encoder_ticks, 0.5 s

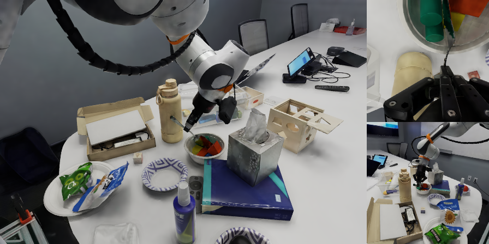R joints -17 39 26 -103 14 127 -118, 598 149 106, -20 43 -88, -93 -38 3, 2. Camera 128 -324 552, 58 61 -53, 71 -71 -4
1850,2489,2339,882,2210,3498,705,2

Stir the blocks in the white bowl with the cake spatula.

1803,2494,2351,876,2336,3542,771,0
